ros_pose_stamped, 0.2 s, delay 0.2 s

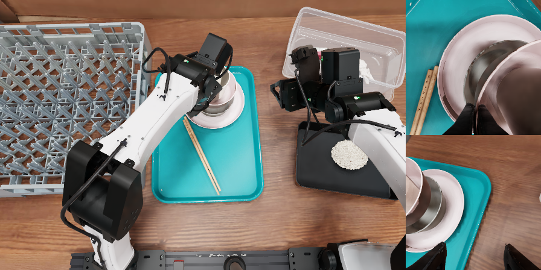R 410 -146 155, 58 38 -72, 34 -92 -21, 42. L 403 62 118, 33 3 -94, 64 -74 20, 4. Camera 65 39 788, 33 2 -94, -2 -100 -2
right_pose: {position: {x: 0.4100, y: -0.1463, z: 0.1551}, orientation: {x: -0.918, y: -0.125, z: -0.339, w: 0.162}}
right_gripper: {position: 0.0418}
left_pose: {position: {x: 0.4033, y: 0.0617, z: 0.1183}, orientation: {x: 0.918, y: 0.359, z: 0.160, w: 0.047}}
left_gripper: {position: 0.0040}

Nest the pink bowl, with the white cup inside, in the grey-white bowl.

right_pose: {position: {x: 0.4102, y: -0.1463, z: 0.1552}, orientation: {x: -0.918, y: -0.125, z: -0.340, w: 0.162}}
right_gripper: {position: 0.0420}
left_pose: {position: {x: 0.4019, y: 0.0624, z: 0.0860}, orientation: {x: 0.918, y: 0.359, z: 0.160, w: 0.043}}
left_gripper: {position: 0.0000}
